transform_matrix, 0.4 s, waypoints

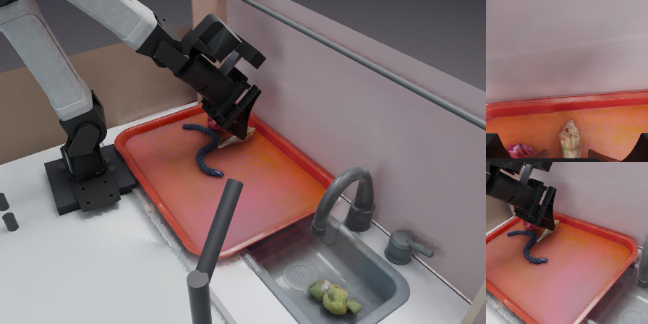R 293 -34 40, 67 3 -74, 3 -100 -1, 49. Camera -44 -704 557, 36 69 -63, 88 -47 0
matrix: 0.739 0.025 0.674 0.293 0.011 -1.000 0.025 -0.034 0.674 -0.011 -0.739 0.040; gripper: 0.049

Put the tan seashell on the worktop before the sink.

matrix: 0.733 0.016 0.681 0.307 0.010 -1.000 0.013 -0.037 0.681 -0.003 -0.733 0.026; gripper: 0.050
